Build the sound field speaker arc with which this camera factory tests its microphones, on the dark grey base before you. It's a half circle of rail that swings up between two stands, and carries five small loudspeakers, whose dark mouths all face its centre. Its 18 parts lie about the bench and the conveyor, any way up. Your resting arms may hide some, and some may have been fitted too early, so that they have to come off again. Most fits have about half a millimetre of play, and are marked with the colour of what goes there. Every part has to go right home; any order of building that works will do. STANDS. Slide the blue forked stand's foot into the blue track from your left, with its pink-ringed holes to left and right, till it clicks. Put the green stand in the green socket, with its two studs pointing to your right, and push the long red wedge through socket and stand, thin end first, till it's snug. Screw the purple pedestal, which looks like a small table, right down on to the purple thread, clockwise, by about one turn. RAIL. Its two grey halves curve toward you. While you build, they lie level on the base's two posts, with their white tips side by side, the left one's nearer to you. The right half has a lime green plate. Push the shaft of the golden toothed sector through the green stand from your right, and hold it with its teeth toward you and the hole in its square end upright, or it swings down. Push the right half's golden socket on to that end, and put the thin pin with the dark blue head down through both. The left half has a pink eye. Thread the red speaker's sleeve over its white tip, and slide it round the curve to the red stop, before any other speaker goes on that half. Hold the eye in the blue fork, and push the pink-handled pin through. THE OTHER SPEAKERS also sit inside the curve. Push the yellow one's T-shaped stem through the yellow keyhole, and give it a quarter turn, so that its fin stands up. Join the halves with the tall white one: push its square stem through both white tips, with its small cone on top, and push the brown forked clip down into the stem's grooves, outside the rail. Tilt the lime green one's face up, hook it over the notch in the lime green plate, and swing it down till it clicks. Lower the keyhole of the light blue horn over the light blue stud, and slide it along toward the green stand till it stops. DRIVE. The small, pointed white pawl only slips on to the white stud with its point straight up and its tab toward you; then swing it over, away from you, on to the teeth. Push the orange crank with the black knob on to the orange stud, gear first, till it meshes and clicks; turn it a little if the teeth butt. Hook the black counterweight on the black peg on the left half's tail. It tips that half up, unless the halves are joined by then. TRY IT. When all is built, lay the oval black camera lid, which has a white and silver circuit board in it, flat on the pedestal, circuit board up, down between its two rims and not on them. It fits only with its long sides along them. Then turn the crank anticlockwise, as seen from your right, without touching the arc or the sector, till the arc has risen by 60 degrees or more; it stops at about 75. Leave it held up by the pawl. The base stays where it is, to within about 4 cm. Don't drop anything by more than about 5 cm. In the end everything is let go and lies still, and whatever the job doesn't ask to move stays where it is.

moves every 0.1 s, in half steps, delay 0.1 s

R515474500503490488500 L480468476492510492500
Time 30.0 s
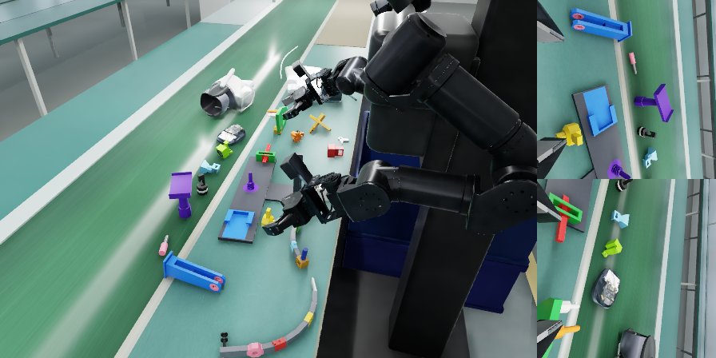C535 R510661592418557502501498600106e627622548 L500666446426560530540503592106e613603400

R529448500509482475500 L461438452484522483500
R531426507514476473500 L437406437478526488500e397528414
R532430505513476475500e509460619 L437408437477526487500e372528415
R531440509513476475500e502452619 L447420444477528487500
R533450507514476471500 L459430453478526488500
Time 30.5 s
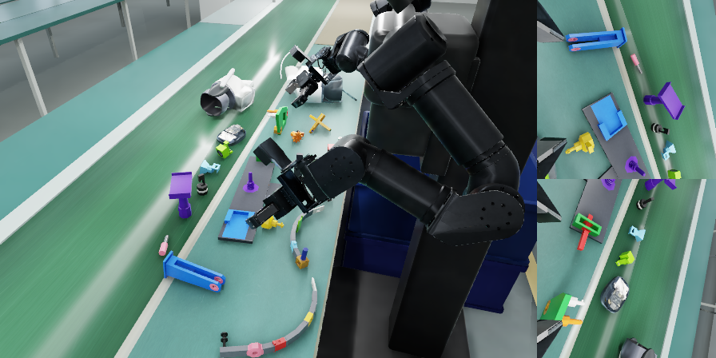C535 R518649591432573493484495599106e628617566 L493653434445577534558506581106e595606386

R532460505514476471500 L474446460479526486500
R530462504514474473500 L481454464477526485500
R532470503512476472500 L491462464477526485500
R532472505512476472500 L495466465478526483500
R532474503512476472500 L497470466478526482500
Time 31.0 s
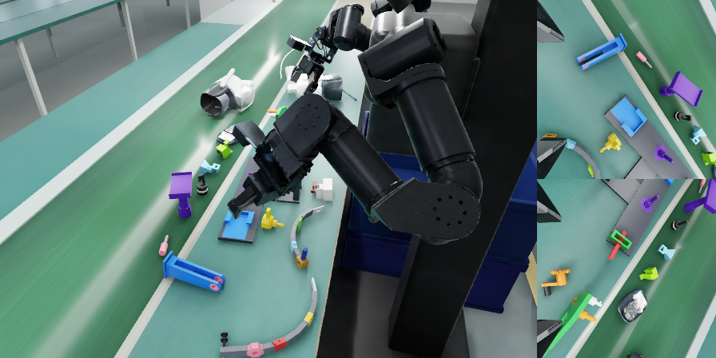C535 R527641592455589489463493592106e625601591 L491643425467590529577508563106e568598370

R534474503512476472500 L494468461476524483500
R536476504512474470500 L494468461476524483500
R536476506512476470500 L498470462476526481500
R536476506512476470500 L501472465479526480500
R536476504512476470500 L503474466477526479500
